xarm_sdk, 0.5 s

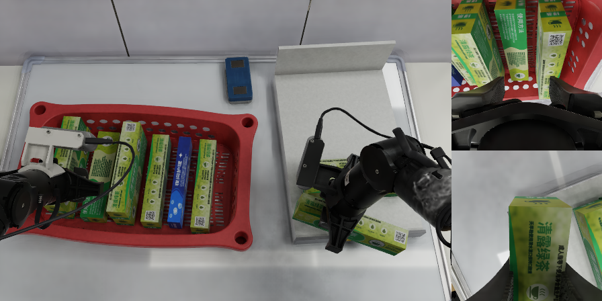R 230 -179 135, -1 16 -99, 93 -36 -7, 26. L 307 265 153, 50 -4 -87, 14 99 3, 55. Camera 7 0 868, 43 -1 -90, -3 -100 0
right.set_servo_cartesian([229.7, -179.2, 134.8, -176.2, -8.6, 68.2])
right.set_gripper_position(224)
left.set_servo_cartesian([307.2, 264.7, 152.6, 178.0, 29.8, 170.7])
left.set_gripper_position(466)

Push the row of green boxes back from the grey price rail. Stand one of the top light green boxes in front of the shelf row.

right.set_servo_cartesian([232.4, -200.5, 118.9, -177.9, -5.6, 83.6])
right.set_gripper_position(81)
left.set_servo_cartesian([317.7, 303.2, 135.0, 179.8, 30.5, 173.6])
left.set_gripper_position(469)
